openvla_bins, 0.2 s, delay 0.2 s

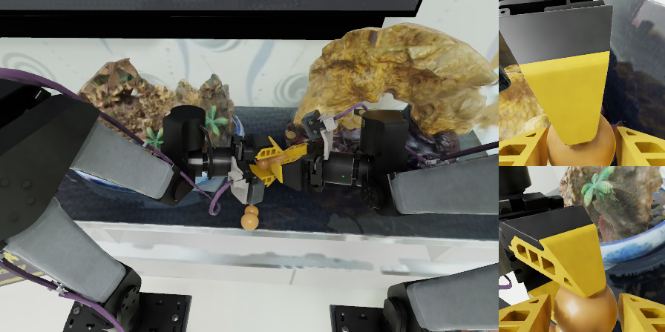R 62 -9 543, -91 -11 39, 40 -45 80, 42. L 51 -7 547, 98 1 20, -11 86 49, 39. Camera 546, -3 -62 -78

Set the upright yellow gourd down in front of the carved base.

128 128 128 128 128 128 79 128 128 128 128 128 128 91
